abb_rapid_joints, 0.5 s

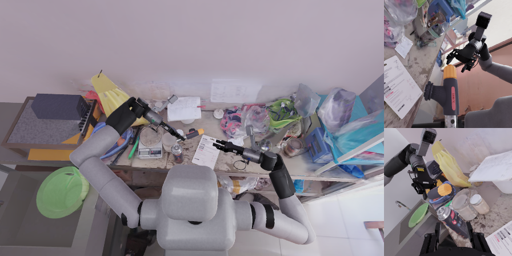R joints -17 50 12 -125 85 44 26, 354 -104 248, 39 91 -15, 65 -39 -65, 44. L joints -103 49 109 -83 -85 56 -74, 372 74 267, -39 -78 -49, -62 -17 76, 22. Camera -84 -4 1178, 49 3 -87, 2 -100 -2
T_ROB_R: MoveAbsJ [-16.9,50.3,11.6,-124.7,85.1,44.3,25.8], vmax, fine, tool0;
T_ROB_R: g_MoveTo 44.3;
T_ROB_L: MoveAbsJ [-103.5,48.6,108.9,-83.2,-85.0,56.3,-74.4], vmax, fine, tool0;
T_ROB_L: g_MoveTo 21.5;

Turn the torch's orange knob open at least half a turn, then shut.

T_ROB_R: MoveAbsJ [-16.9,50.4,11.6,-124.6,85.1,44.3,26.0], vmax, fine, tool0;
T_ROB_R: g_MoveTo 45.8;
T_ROB_L: MoveAbsJ [-102.2,59.5,115.6,-89.2,-114.7,66.1,-59.7], vmax, fine, tool0;
T_ROB_L: g_MoveTo 0.0;
